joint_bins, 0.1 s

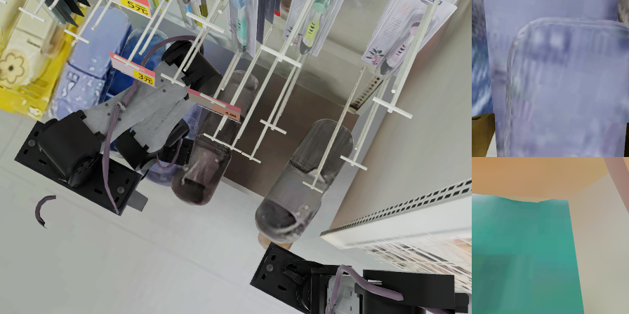R joints -65 91 94 -59 -47 -47, 267 -514 797, 83 -2 -56, -4 -100 -2, 94. L joints -21 203 57 73 -10 -31, 161 202 100, 33 6 -94, 20 -98 0, 94. Camera -11 -84 1477, 16 8 -98, 46 -89 0

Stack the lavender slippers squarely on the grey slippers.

128 128 128 128 128 128 255 128 131 133 127 128 128 254
